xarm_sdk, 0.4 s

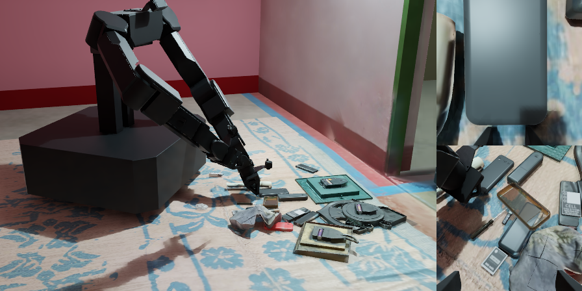R 454 -150 235, 31 70 -64, 91 -41 0, 63. L 470 93 19, 33 18 -92, 48 -88 0, 21. Camera 952 -1662 883, -33 88 -34, 94 35 0
right.set_servo_cartesian([454.0, -150.5, 235.0, -179.8, -50.4, 65.9])
right.set_gripper_position(534)
left.set_servo_cartesian([469.9, 93.2, 19.3, -179.8, -22.4, 28.3])
left.set_gripper_position(179)

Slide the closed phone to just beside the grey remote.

right.set_servo_cartesian([453.8, -150.4, 234.9, -179.7, -50.4, 65.8])
right.set_gripper_position(546)
left.set_servo_cartesian([479.1, 92.8, 20.7, -179.5, -23.5, 26.8])
left.set_gripper_position(186)
